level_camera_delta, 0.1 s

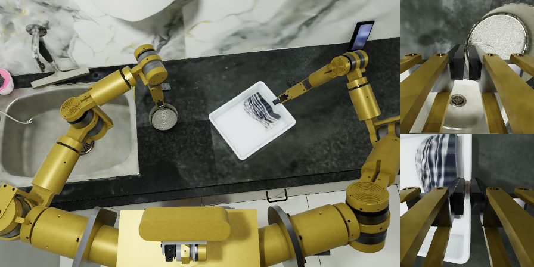R 325 1274 564, -32 94 9, 80 21 56, 7. L -168 1206 516, 0 100 -1, 31 -1 -95, 5. Camera 1328, 0 95 31, 100 1 0

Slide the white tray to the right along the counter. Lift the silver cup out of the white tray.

R509499504500498500534 L500500500500500500495
